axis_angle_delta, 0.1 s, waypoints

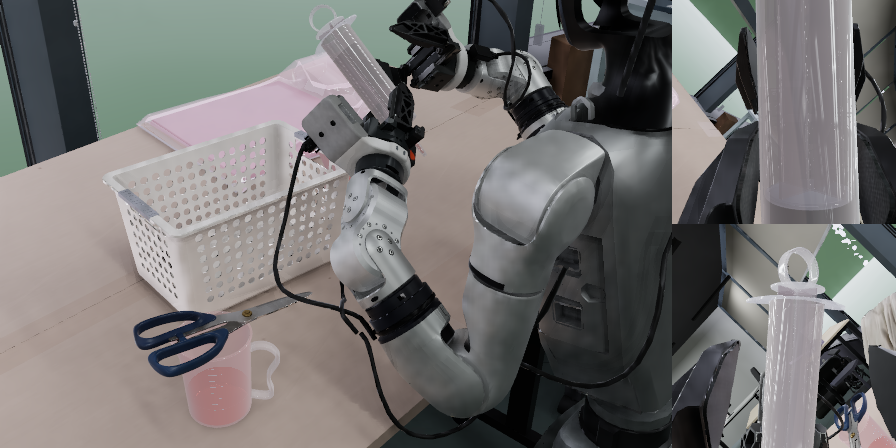R 307 -1 293, 25 90 35, 64 12 -76, 65. L 254 39 257, 59 -76 28, -62 -20 76, 37. Camera -294 655 602, 61 -60 -52, -70 -72 0

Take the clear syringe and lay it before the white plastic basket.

right position: 0.1 -3.5 -0.1; rotation: 0.91 0.41 -0.07 0.7; gripper: 6.6
left position: -1.4 2.2 -1.9; rotation: 0.99 0.11 -0.13 7.7; gripper: 0.0
